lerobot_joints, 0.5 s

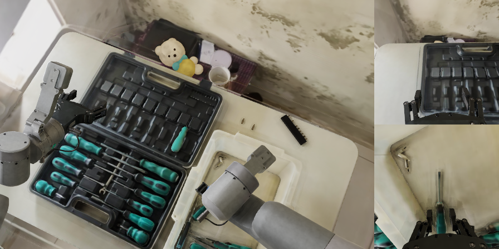R joints 35 42 -78 -104 134 -8 -68, 297 -115 34, 9 7 -99, -54 -84 -11, 29. L joints 14 11 4 -105 -8 38 -6, 450 207 108, 77 -15 -62, -17 -99 2, 70. Camera 132 -94 953, 34 7 -94, 21 -98 0
{"right_j1.pos": 34.7, "right_j2.pos": 41.6, "right_j3.pos": -77.9, "right_j4.pos": -103.5, "right_j5.pos": 134.3, "right_j6.pos": -7.6, "right_j7.pos": -68.1, "right_grip.pos": 41, "left_j1.pos": 13.9, "left_j2.pos": 11.4, "left_j3.pos": 4.4, "left_j4.pos": -105.1, "left_j5.pos": -8.0, "left_j6.pos": 38.2, "left_j7.pos": -5.6, "left_grip.pos": 100}

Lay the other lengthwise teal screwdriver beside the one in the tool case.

{"right_j1.pos": 34.0, "right_j2.pos": 40.0, "right_j3.pos": -78.6, "right_j4.pos": -99.9, "right_j5.pos": 133.8, "right_j6.pos": -6.8, "right_j7.pos": -66.1, "right_grip.pos": 0, "left_j1.pos": 13.9, "left_j2.pos": 11.4, "left_j3.pos": 4.4, "left_j4.pos": -105.1, "left_j5.pos": -8.0, "left_j6.pos": 38.2, "left_j7.pos": -5.6, "left_grip.pos": 100}
